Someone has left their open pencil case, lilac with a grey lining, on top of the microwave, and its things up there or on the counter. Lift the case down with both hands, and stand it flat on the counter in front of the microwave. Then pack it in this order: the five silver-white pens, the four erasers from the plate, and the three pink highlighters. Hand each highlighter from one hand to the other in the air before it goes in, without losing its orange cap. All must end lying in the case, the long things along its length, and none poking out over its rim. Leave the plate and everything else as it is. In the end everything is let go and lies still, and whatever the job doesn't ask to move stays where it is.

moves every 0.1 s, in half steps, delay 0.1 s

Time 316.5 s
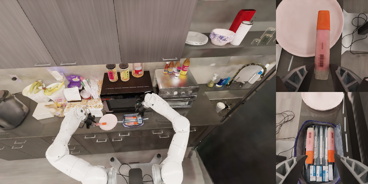C548 R493747402447585495491500600046e574685342 L398764386533594511512507401025e380691301

L631484525
L631484525500504500490
L629484523498504500490
L629486523
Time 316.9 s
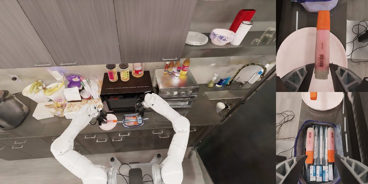C548 R493747402447585495491500600046e574685342 L427761392533594510511507401025e385688310

L629488525
L629488523500504500490e550508560
L623488522e554512558
L617490522498502498490
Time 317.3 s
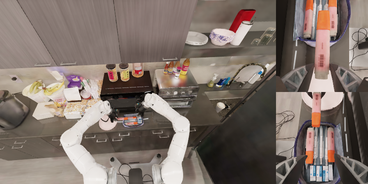C548 R493747402447585495491500600046e574685342 L454758397533594509510506401025e395687321

L597490521
L577490517
L539496511
L514498505
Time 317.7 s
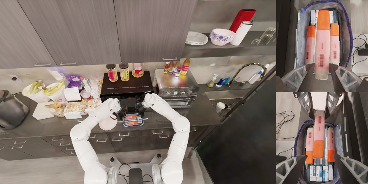C548 R493747402447585495491500600046e574685342 L472756400534594508509505401025e405688330

hold
hold
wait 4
R480514499499500512500
R462528497498500522500
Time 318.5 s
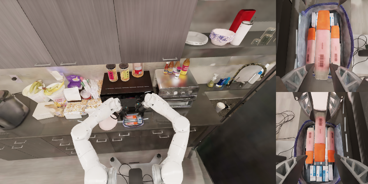C548 R492748402446584495491500600046e574686342 L472756401534594508509505401025e406688330

R454540495496500524500
R450538495497500522500
R462528495497500514500
R474518496
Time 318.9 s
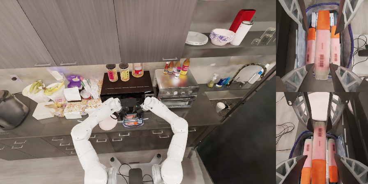C548 R485754402435576494491500600046e574693343 L472756401534594508509505401025e406688330

R486506501500500502460
R492502499500500500460
R498500500500502500468
R498500500500502500477
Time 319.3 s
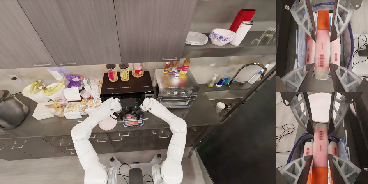C548 R481756401433574493491500600024e572694344 L472756401534594508509506401025e406688330

R500500500500500500477
R500498500500500500477
hold
L500500498500502500514
L500500498500500500514
R500516502 L478472495500500498512
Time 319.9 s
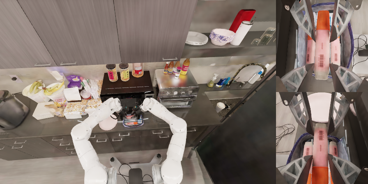C548 R481756401434574494491500600024e572695344 L472756401534594508509505401030e405688330

R500536502 L457446491500500496500
R502564500 L419450482499500480500
R502578500 L396470467497500462500
R502566500 L400488471494498466500
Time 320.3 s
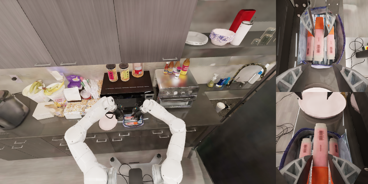C548 R481764402433574494491500600024e571698344 L462747397544589507508504400036e398686324

R500548500 L431490477496500476500
R500530502 L469492490499500488500
R502524500 L484500499
R500512500500500500514
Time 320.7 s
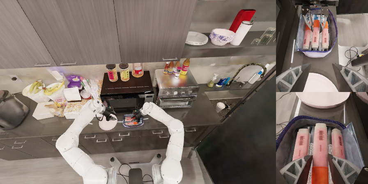C548 R481773402433574494491500600024e570702344 L450746393557582505509500400036e389690315

R500506500500500500511
R502472500500500500509
R504438500
R540412501502500496500
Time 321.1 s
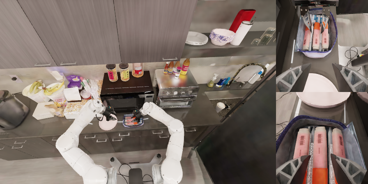C548 R481771402434575493491501600034e571701344 L450746393557582505509500400036e389690315

R574408499503500492500 Le502486500
R610426500503502490500e569470465 Le502484500
R625446497501502490500e571482459
R625452497500502494500
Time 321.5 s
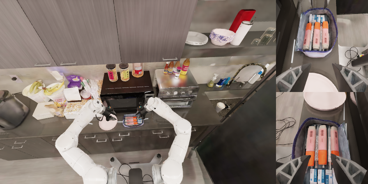C548 R497755401439579494490500599034e580693339 L450746393557582505509500400036e389689315

R618452498502502494500
R594466498502502494500
R572476499500502494500
R538488499
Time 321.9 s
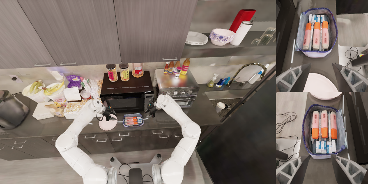C548 R517747400442581495490500600034e590689333 L450746393557582505509500400036e389688315

R516496503
R504502500
hold
hold
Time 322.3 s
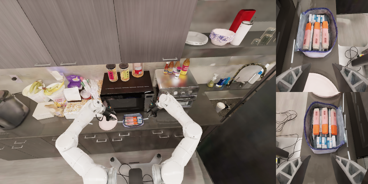C548 R521745400443582495491500600034e591688332 L450746393557582505509500400036e389688315

hold
hold
hold
hold
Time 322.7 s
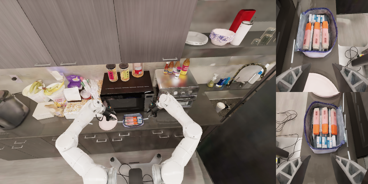C548 R521745400443582495491500600034e591688332 L450746393557582505509500400036e389688315

hold
hold
hold
hold
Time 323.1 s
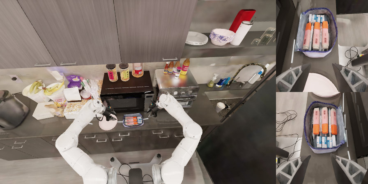C548 R521746400443582495491500600034e591688332 L450746393557582505509500400036e389688315

hold
hold
hold
hold
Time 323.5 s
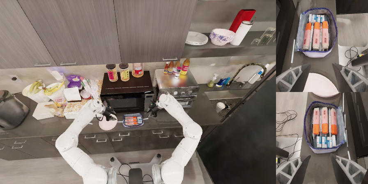C548 R521746400443582495491500600034e591688332 L450746393557582505509500400036e389688315

done
